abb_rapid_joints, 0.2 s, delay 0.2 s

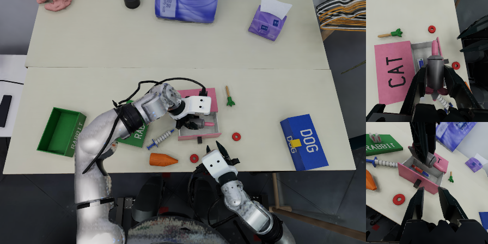R joints -12 -39 26 -58 38 71 -24, 260 -59 88, 78 36 -51, 58 -73 37, 27. L joints -87 38 -80 25 -53 33 -60, 322 5 95, -8 -60 -80, -99 -7 15, 30. Camera 146 34 691, 27 2 -96, 19 -98 3
T_ROB_R: MoveAbsJ [-12.2,-39.1,26.3,-58.0,38.3,71.3,-24.1], vmax, fine, tool0;
T_ROB_R: g_MoveTo 27.0;
T_ROB_L: MoveAbsJ [-87.0,38.1,-80.0,24.6,-52.8,32.8,-59.7], vmax, fine, tool0;
T_ROB_L: g_MoveTo 30.0;

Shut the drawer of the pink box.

T_ROB_R: MoveAbsJ [-4.0,-26.1,29.9,-52.6,40.7,64.6,-38.8], vmax, fine, tool0;
T_ROB_R: g_MoveTo 27.7;
T_ROB_L: MoveAbsJ [-89.9,33.0,-80.1,24.4,-54.5,43.0,-52.5], vmax, fine, tool0;
T_ROB_L: g_MoveTo 0.0;
